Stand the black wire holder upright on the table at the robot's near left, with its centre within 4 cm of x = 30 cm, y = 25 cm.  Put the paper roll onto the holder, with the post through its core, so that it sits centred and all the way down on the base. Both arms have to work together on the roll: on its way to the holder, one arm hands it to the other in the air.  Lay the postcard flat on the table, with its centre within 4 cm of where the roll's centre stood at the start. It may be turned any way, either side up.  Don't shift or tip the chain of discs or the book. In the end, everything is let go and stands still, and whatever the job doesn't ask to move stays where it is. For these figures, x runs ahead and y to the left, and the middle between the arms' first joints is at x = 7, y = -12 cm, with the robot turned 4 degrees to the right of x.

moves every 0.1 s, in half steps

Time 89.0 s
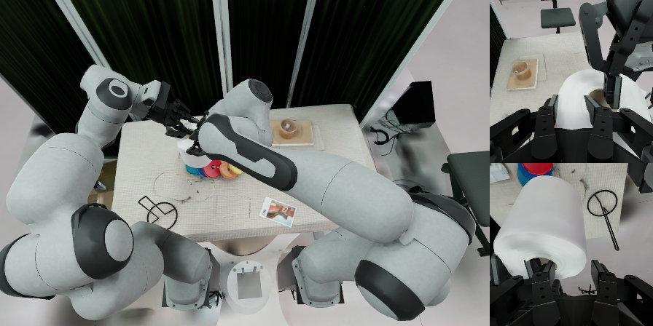C562 R459681363438578504492499400044e571614270 L460685381577564494492500400032e426616269

R543438497 L498496498
R555432492 L498498496
R568438485 L498498496
R571448479 L498498496
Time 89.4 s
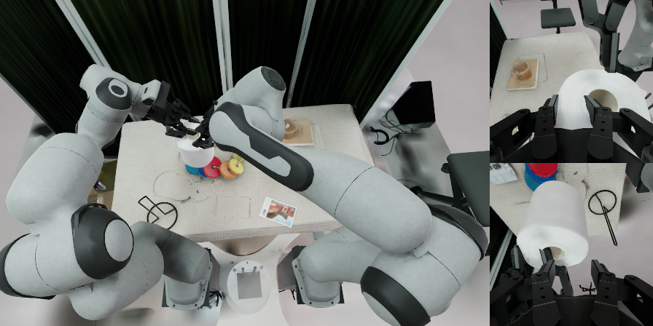C562 R465672364437578505491499400044e574615266 L460685381577564494492500400032e426616269

R563460477
R555470478
R541484478
R537490478
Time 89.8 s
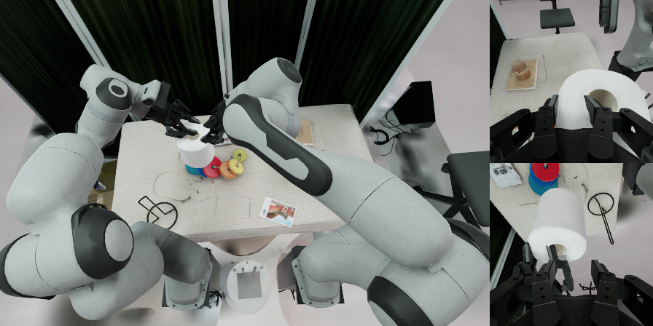C562 R472666364437578505491500400044e577617261 L460685380577563494492500400032e426616269

R532496479
R530496479
R528496481
R528496481
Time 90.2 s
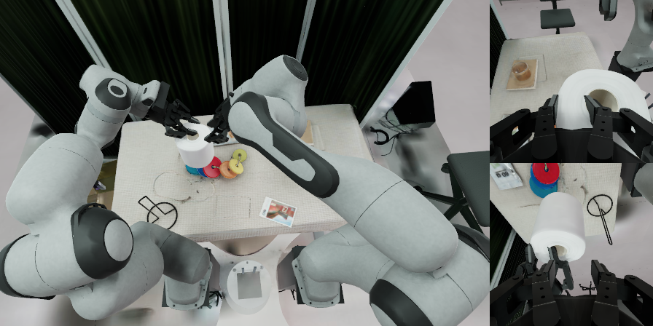C562 R475664363437578505491500400044e578617259 L460685380577563494492500400032e426616269

R528496481
R528496481
R522500480
R518502482
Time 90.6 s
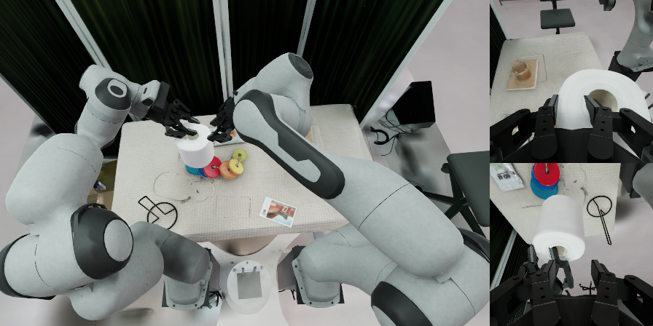C562 R477663363437578505491500400044e579618258 L460685380577563494492500400032e426616268

R512506481
R512508481
R510508483
R510508483
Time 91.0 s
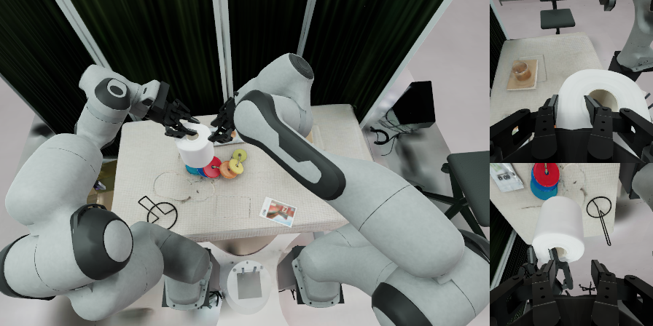C562 R478663362438578505491500400044e579618257 L460684380577563494492500400032e426617268

R510504485
R505502489
R503500492
hold
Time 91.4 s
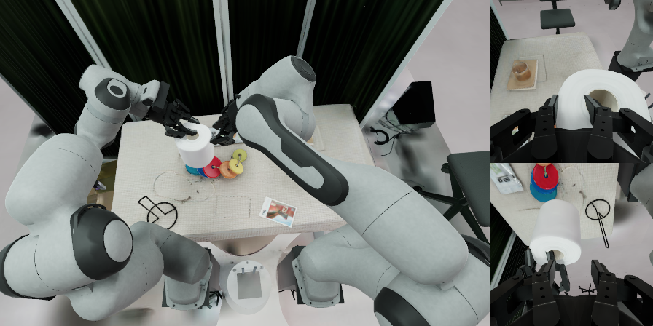C562 R479663361438578505492500400044e580619256 L460684380577563494492500400032e426617268

hold
R496502502
R496502502
R496500502
R496500502
R498500504
R498500504
R498500504
R498500504
R510522497496498496500 L480500482498500502490
R521542490493494491500 L458498461495500506490
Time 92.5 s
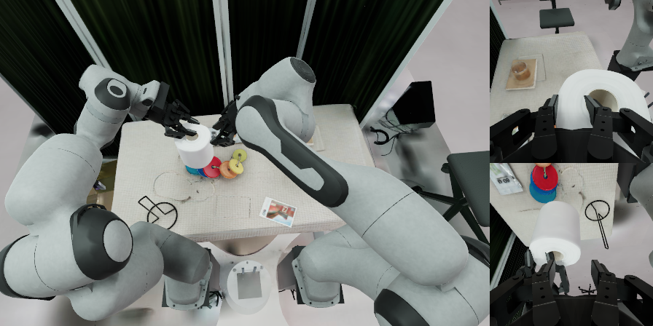C562 R479665360439579505492500400044e580619255 L459685379577564493491499400032e426617268

R534564484489492487500 L438496443493500507490
R542574480488490485500 L427490434493498507490
R546572481487488487500 L427488432495496508490
R549572479489488487500 L429490432495496508490
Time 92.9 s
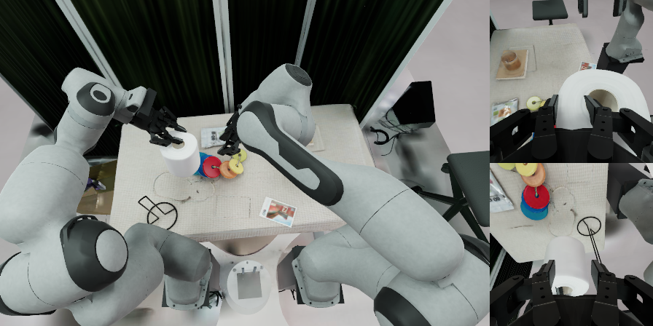C562 R484674357445584498495495400044e580619256 L449685372574567490490496401032e425618263

R549572479489486487500 L433492430493496509490
R549572479489486487500 L437496431493496509490
R549572479489484487505 L437496431493496509490
R549574479487484487505 L437496431493496509490
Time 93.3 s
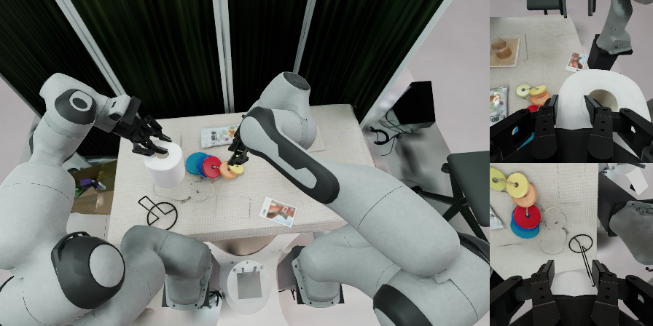C562 R490685354452587491499489401046e580619256 L438684362570570488491493401032e425620256

R547572479487484487500 L437496433493496507490
R549574479487484487500 L437496435493496507490
R549576477487484487500 L435494435495496510490
R547572479489484489500 L440494441495496510490
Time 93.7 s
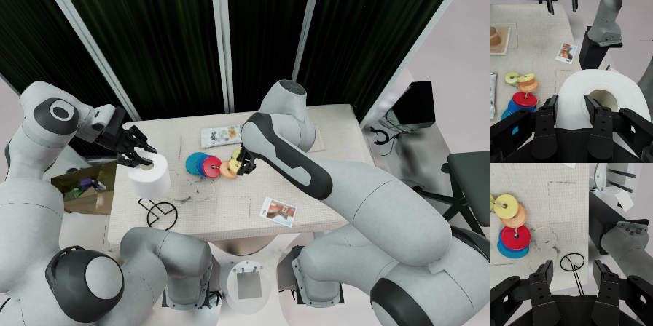C562 R498697350462591482503481402049e579618259 L427684350567573486492488401032e426623250

R547574479487484489500 L453496453497498508490
R549576477487484489500 L464502464
R545570479487486489500 L475506475498500504490
R547572479487486489511 L486514484
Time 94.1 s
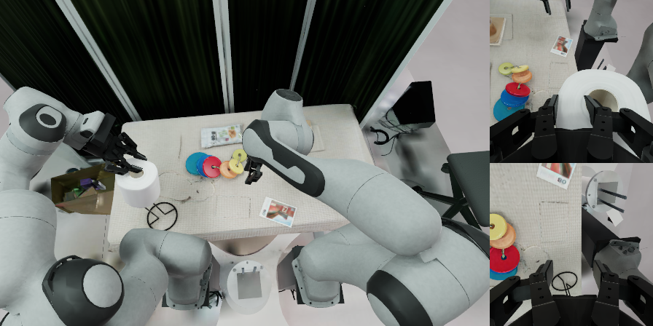C562 R504708347470592474506475403051e578617262 L421684345565575485494486401032e426624247

R547574477485484488511 L493520491
R545568479487484489508 L498522496
R545572479487484489500 L502520498
R547576477485484488500 L502516500
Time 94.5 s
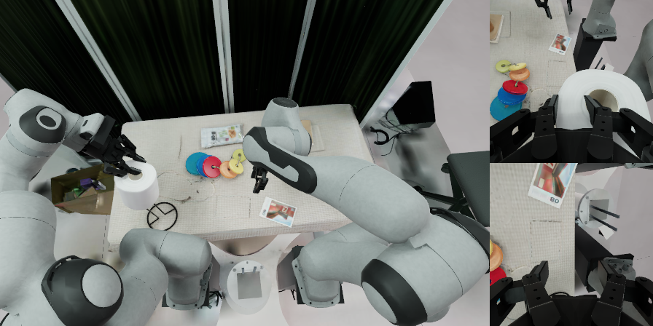C562 R511719343479592467509468406060e576615266 L420685344565575484493485401032e426624246

R543570478487486489500 L502514502
R545574479485486488500 L500520502
R544578481487484489500 L500526502
R540574484489486489500 L502530502
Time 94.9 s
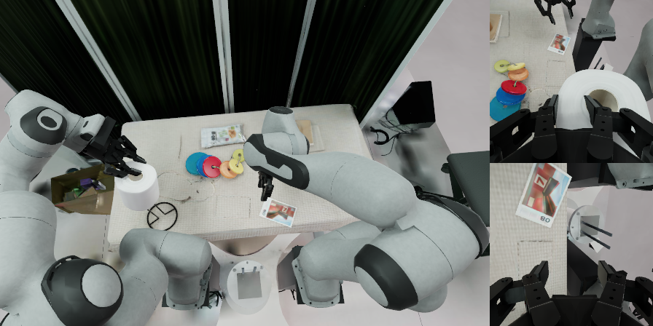C562 R518729339489591459511460409060e573614272 L420686343565574484493484401032e426624246

R540578484489486489500 L502534504
R542582484489484489500 L501536508
R538578486489486491500 L499536510
R540582484489486489500 L499532512506498503490
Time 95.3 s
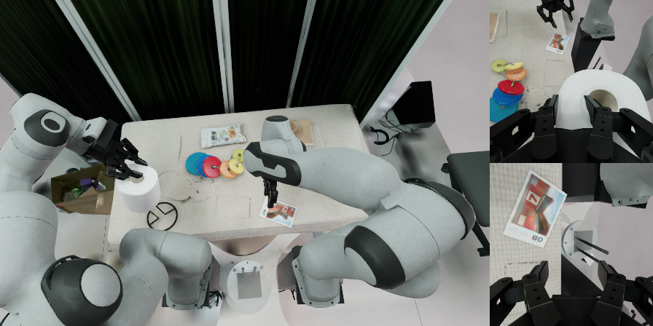C562 R523739336497589454513455412060e570613278 L421688342565574483492484402032e426624246

R540584484487486489500 L497526512506498503490
R538578486489486491500 L497520512506498503490
R534572488489486493500 L491518507
R527564491490488495500 L487518505
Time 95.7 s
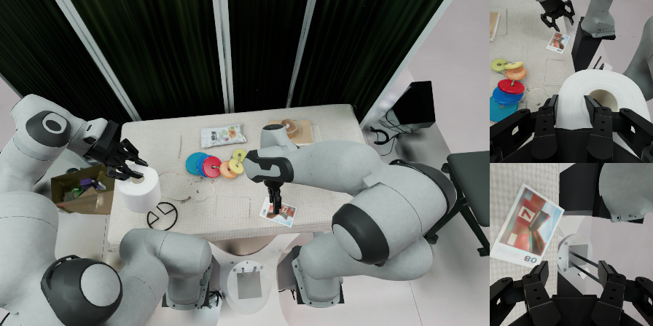C562 R530750333507585448513447416060e566613288 L420690342565574483493484402032e426624246

R521552494494490495500 L486518502
R512536499496492500500 L482520500
R506522503 L480520498
R501512506 L482522498506500499490
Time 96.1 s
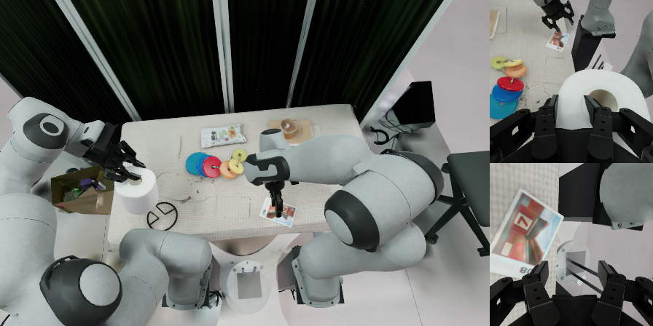C562 R532754331511583446514445418060e564614294 L418691341565574484493484401032e426624246

R499508508 L486524500506500497490
R499506510 L488526501509500495490
R499506506 L488530501509500493490
R500504504 L490532501511500491490
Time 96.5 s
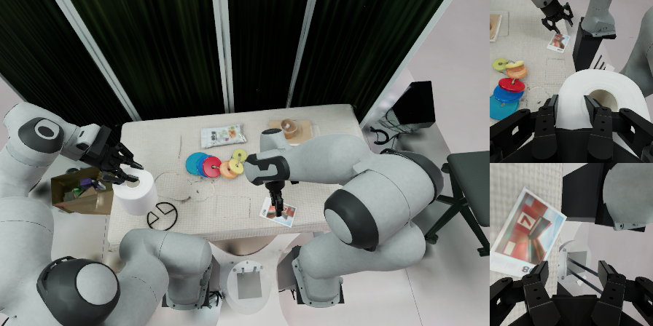C562 R532755332510584446516445418060e564614294 L416692341567572485493487401032e425625246

R498504502 L490534501511500489490
L490534501511500491490
L496530504509500495490
L498530504
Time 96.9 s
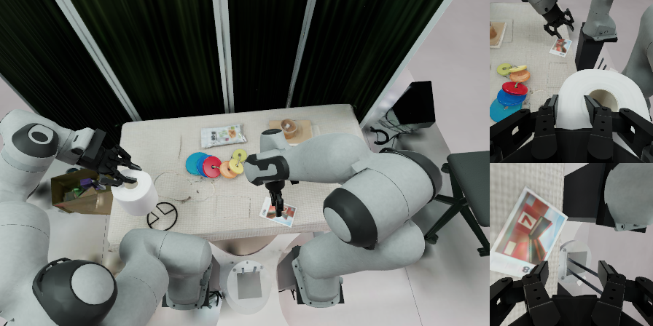C562 R532756332510584446517445418060e563614295 L415692340571570488493490401032e424625245

L499530506
L501530506
L501530506
L501530506
L501530506
L501530506
L501530506
L501530506
L501530506
L501530506
L501530506
L509514511499500506490
L516496516497500510490
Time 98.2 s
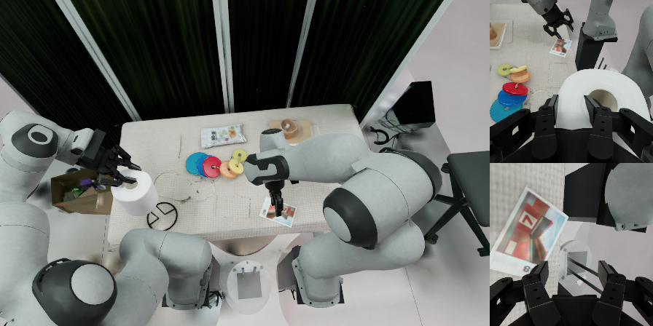C562 R532755332510584447517446418060e563614295 L415692340571570488492491401032e425625245

L524480521492500515490
L528464523490500519490
L520468520492498515490
L513476513495498510490
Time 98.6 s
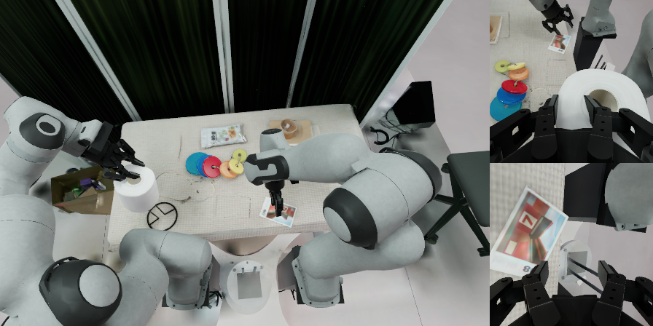C562 R532755332510584447517446418060e563614295 L418689342565574485492488401032e426624246

L505488507
L504494502
L504496502
L504496502
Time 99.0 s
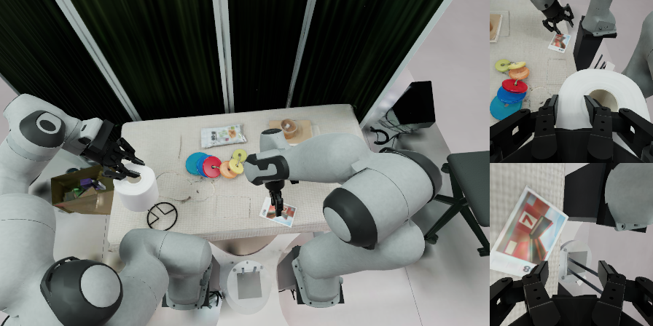C562 R532755332510584447517446418060e563614295 L418688343565575485492487401032e426624246

L504496502
L504496502
L502496502
L502498504
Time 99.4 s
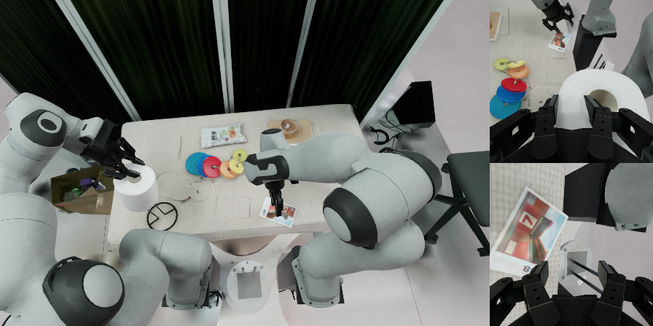C562 R532755332510584446517446418060e563614295 L419687342564575485493486401032e427624246

L502498504
L502500504
hold
hold
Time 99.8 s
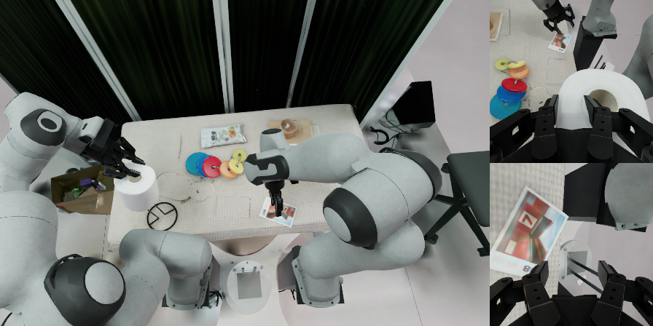C562 R532755332510584446516445418060e563614295 L419687343564575485493486401032e427624247

hold
L500498500
L502496500
L502496500
hold
L500508498
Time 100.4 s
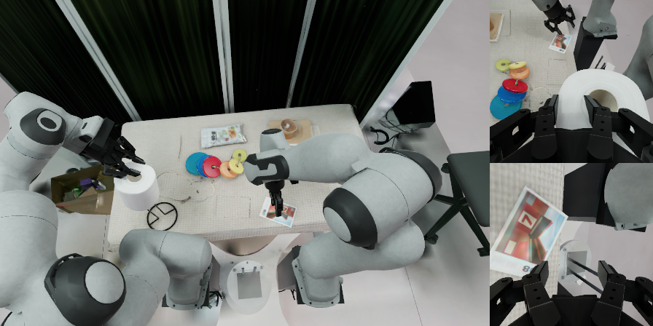C562 R532755332510584446516445418060e563614295 L419687343565575485493486401032e427623247

L500518498
L500528498
L500536498
L500534500
L498530502
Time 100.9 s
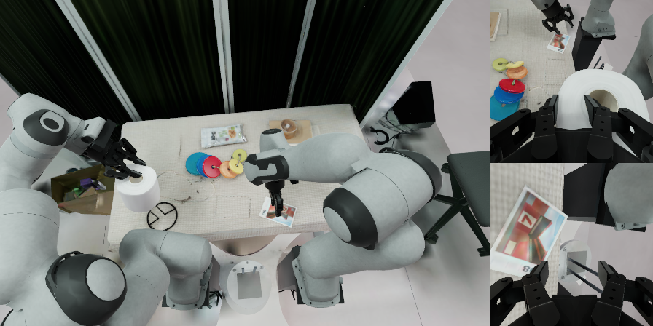C562 R532755332510584446516445418060e563614295 L419688343565574483493484402032e427623248

L490526499
L484524496
L479524492506500501490
L473526489506500503490
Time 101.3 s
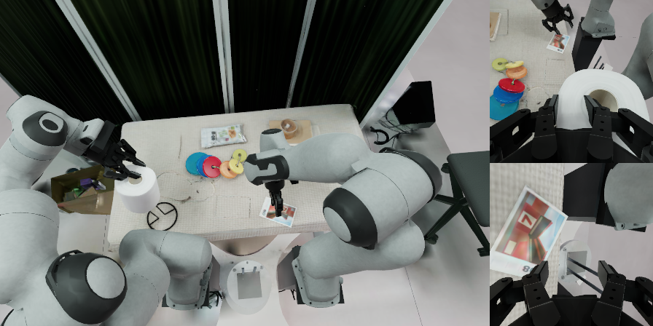C562 R532755332510584446516445418060e563614295 L419689342565574484493484401032e428623248

L475530489506500501490
L479534490506502499490
L481536492508502497490
L483538492511502495490
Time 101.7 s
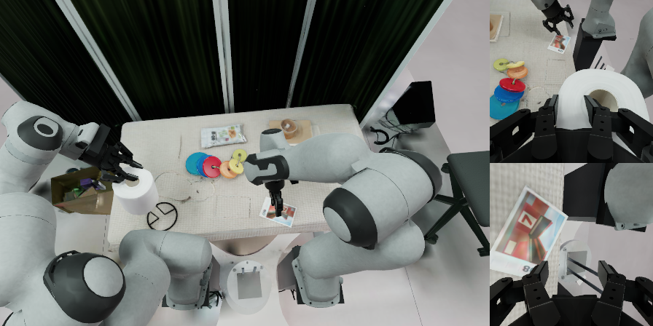C562 R532755332510584446516445418060e563614295 L416691341568572485493486401032e427623247

L483538492511502493490
L485538494511502491490
L488536497511502495490
L492532501508502497470
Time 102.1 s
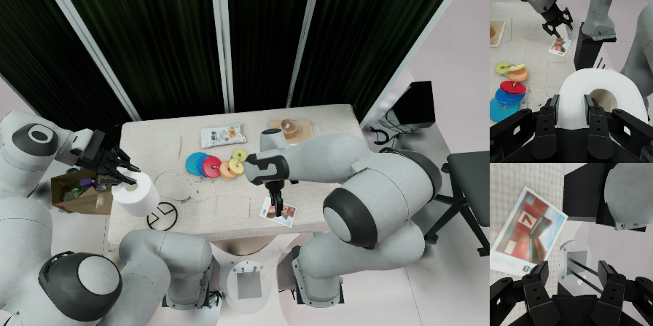C562 R532755332510584446516445418060e563614295 L414693339571569487493490401030e426624247

L497526506506502501470
L497524506506500503470
L499522508
L499522508
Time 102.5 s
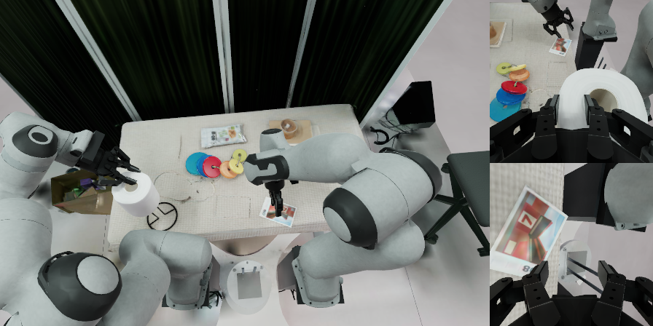C562 R532755332510584446516445418060e563614295 L414694339571569488493491401030e426624247

L500520504
L500514500
L498508498
hold
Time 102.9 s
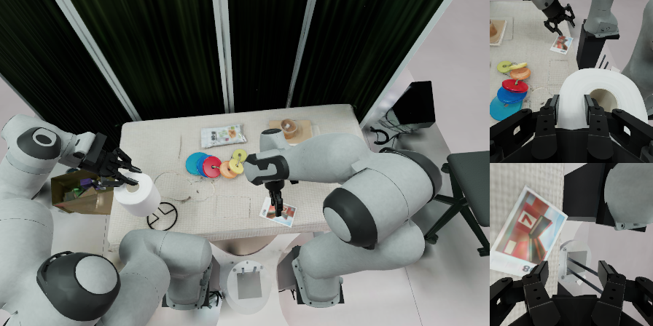C562 R532755332510584446516445418060e563614295 L414696340571570489493492401030e426624247

hold
L500496498
L500496498
hold
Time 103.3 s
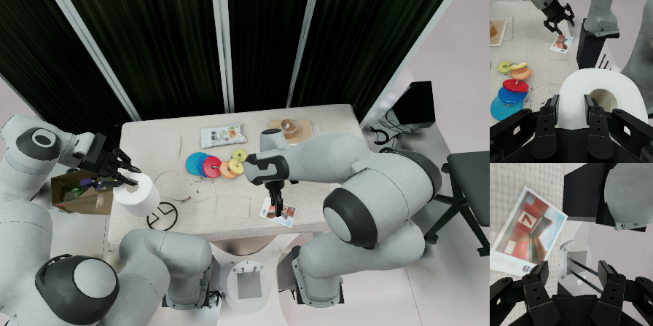C562 R532755332510584446516445418060e563614295 L414696340570570489492493401030e425624246

hold
hold
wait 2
L496512498503500492490
L492526495508500485490
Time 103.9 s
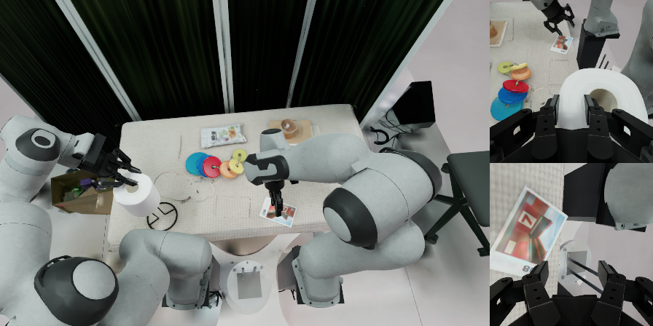C562 R532755332510584446516445418060e563614295 L414697339571569490492493401030e425625245

L492540495510500483490
L492550495512500481490
L496566500509502487490
L498580504507502491490
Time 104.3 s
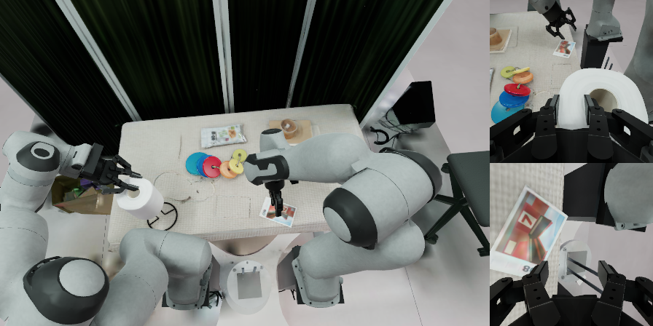C562 R532755332510584446516445418060e563614295 L413704338577564494493499400029e422626246

L497590508502502496490
L497596506
L496588504
L494580501
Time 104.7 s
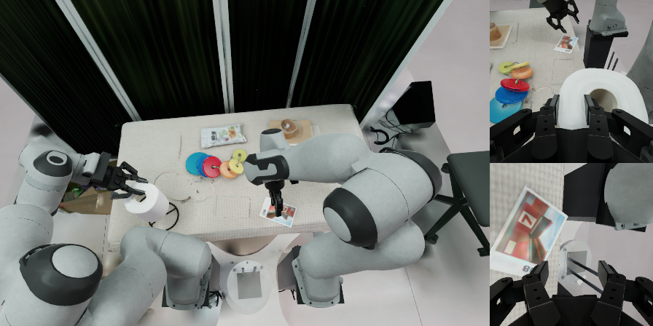C562 R532755332510584446516445418060e563614295 L413715339578563495494499400029e419625250

L492574499
L490570499
L490576499
L490580501
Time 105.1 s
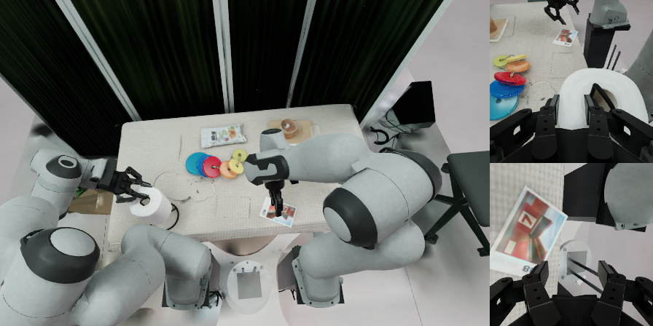C562 R532755332510584446516445418060e563614295 L414725339578563494493499400029e417623256

L492586501
L492590503
L490588503
L490586503e497480616
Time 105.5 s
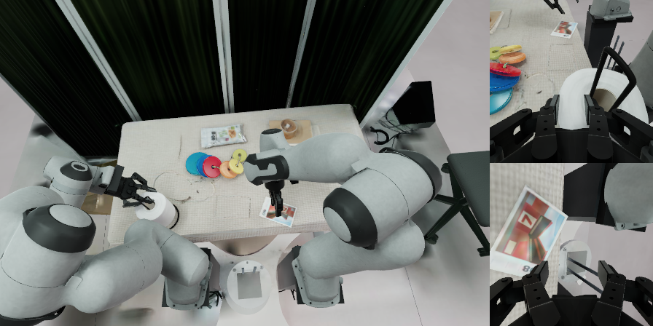C562 R532755332510584446516445418060e563614295 L414738339578562494492499400029e413622265

L488570503e496488592
L486552502
L484536502
L481528504
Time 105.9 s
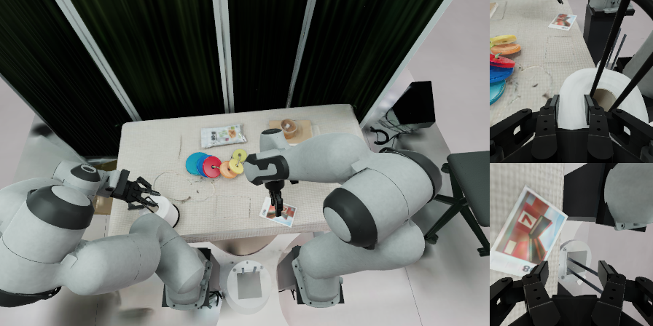C562 R532755332510584446516445418060e563614295 L415749339578562492492497400029e409622274

L482518502
L482508502506500503490
L482502502506500503514
L481500504506500503514
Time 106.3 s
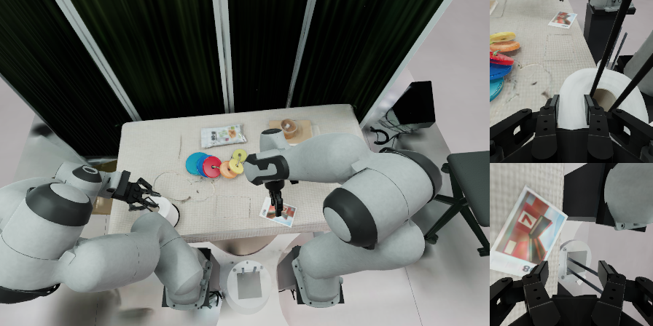C562 R532755332510584446516445418060e563614295 L415750339578562492492497400032e408622275

L481500504506500503514
L481498504506500503508
L481498504506500503500
L485498504
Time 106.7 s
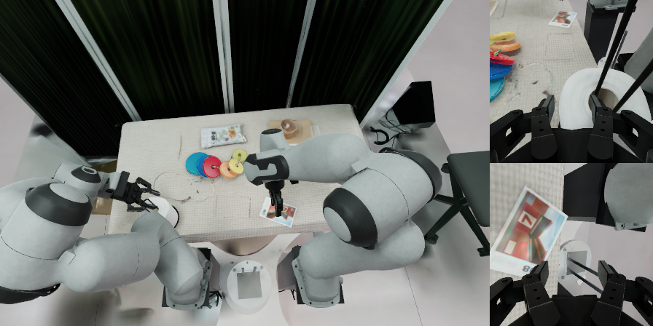C562 R532755332510584446516445418060e563614295 L414750339578562493492499400043e408623275

L490498503
L494498501
hold
hold
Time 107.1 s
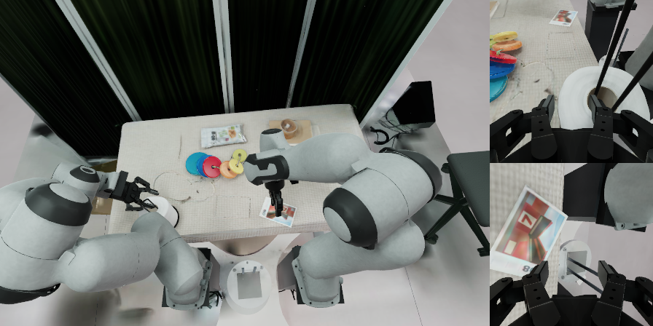C562 R532755332510584446516445418060e563614295 L413750340578562494491500400043e408623275

hold
L500486500
L500472502
L502452500
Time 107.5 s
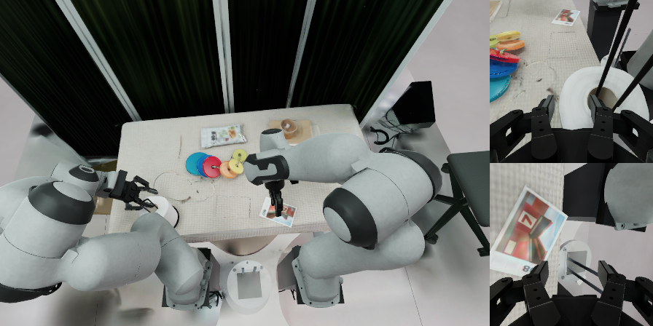C562 R532755332510584446516445418060e563614295 L412749341577563495493501400043e410621276

L504438496
L484436496
L464440500494504499500
L439436509496504498500
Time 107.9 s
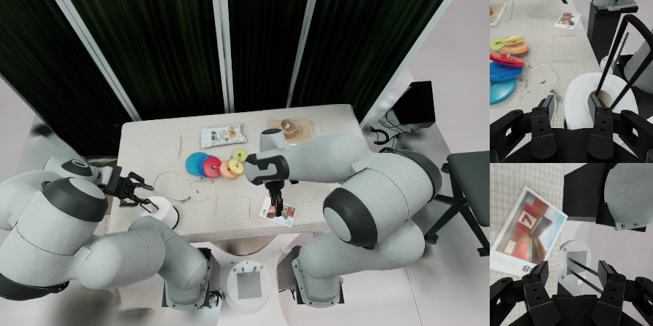C562 R532755332510584446516445418060e563614295 L409741342576564495493501400043e416619277

L422426518
L424430518496504496500
L430436515496504496500
L457456505494504495500e462518482
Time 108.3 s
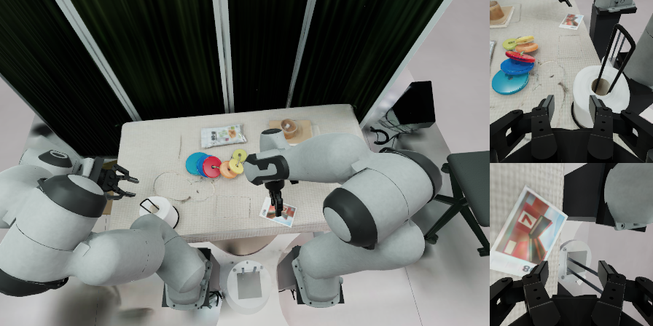C562 R532755332510584446516445418060e563614295 L397733346576565497494503400043e415619278

L482474498492504495500e466516478
L499486492493504493500
L507492491493504493500
L509492489493504493500
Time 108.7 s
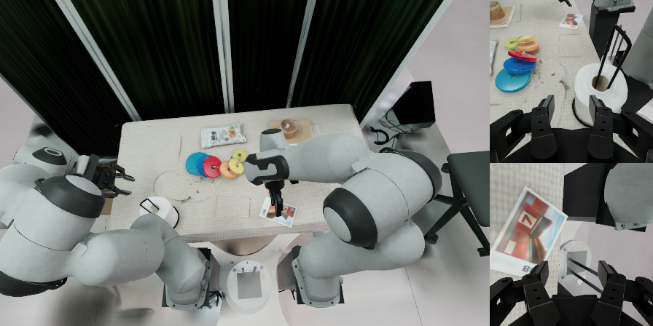C562 R532755332510584446516445418060e563614295 L395731346576565496493502400043e413620278

L507492489493502493500
L505494494495502493500
L502494498
hold
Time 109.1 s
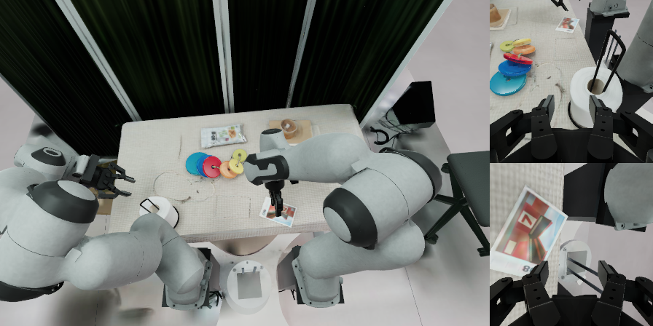C562 R532755332510584446516445418060e563614295 L395730345577563493491500400043e411621276

hold
hold
hold
hold
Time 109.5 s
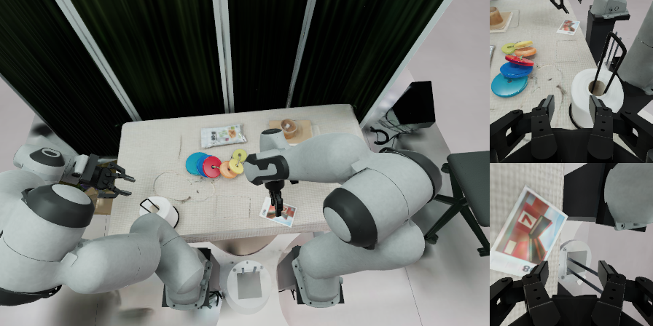C562 R532755332510584446516445418060e563614295 L396730345578562494492500400043e410622275

hold
R508524497
R515550494
R523578488
R528602487
R523586488
